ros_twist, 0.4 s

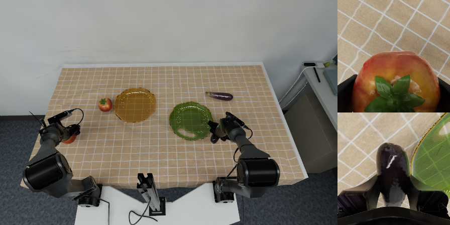R 258 -306 76, 28 -5 -96, 61 78 14, 36. L 259 442 85, 35 20 -91, 51 -86 0, 76. Camera -157 -43 954, 53 -2 -85, -3 -100 0

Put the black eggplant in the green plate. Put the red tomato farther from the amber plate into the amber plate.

right_twist: {linear: {x: 0.001, y: 0.000, z: 0.000}, angular: {x: 0.00, y: 0.00, z: 0.00}}
right_gripper: {position: 0.000}
left_twist: {linear: {x: 0.001, y: 0.001, z: 0.001}, angular: {x: 0.00, y: 0.00, z: 0.00}}
left_gripper: {position: 0.035}
